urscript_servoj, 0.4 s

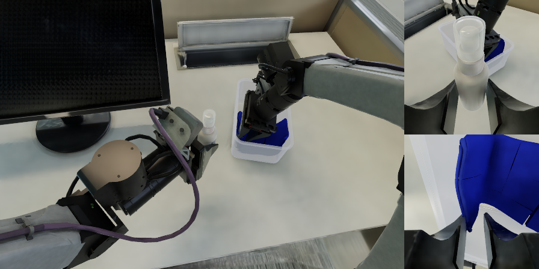R joints 10 113 82 -41 -12 27, 388 -187 67, 25 26 -93, -22 -92 -31, 22. L joints -51 96 41 53 0 0, 301 -66 189, 62 -78 -2, -78 -62 0, 36. Camera 58 -6 576, 55 -11 -83, -12 -99 6
servoj([0.1792, 1.9688, 1.4252, -0.7242, -0.2077, 0.4790]) # right
rq_move(190) # right
servoj([-0.8982, 1.6782, 0.7231, 0.9294, 0.0024, -0.0016]) # left
rq_move(151) # left

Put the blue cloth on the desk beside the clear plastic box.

servoj([0.1698, 1.8865, 1.6260, -0.9939, -0.1364, 0.4578]) # right
rq_move(255) # right
rq_move(255) # left
